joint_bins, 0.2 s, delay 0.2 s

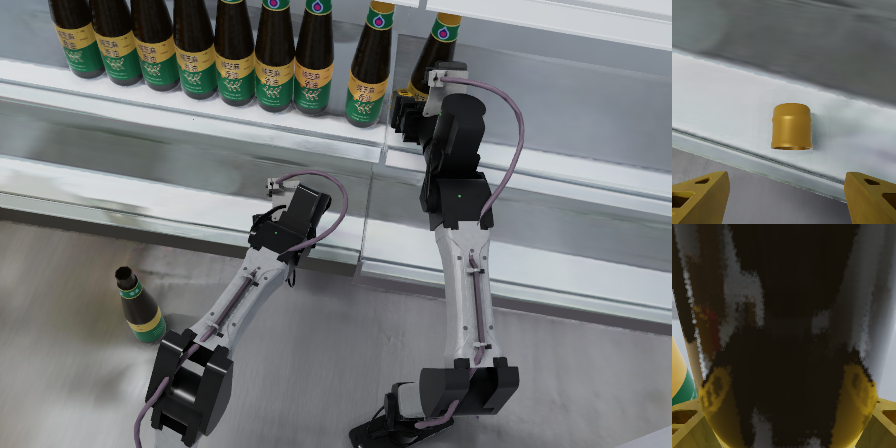R joints -21 78 97 -29 1 0, 387 -377 485, 92 -35 -18, -36 -93 1, 61. L joints -49 122 112 -42 -23 -26, 412 -143 194, 67 -16 -72, -26 -97 -2, 60. Camera -130 81 1108, 46 -30 -84, -41 -91 10

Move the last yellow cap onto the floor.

128 128 129 128 128 128 72 128 128 128 128 128 128 164
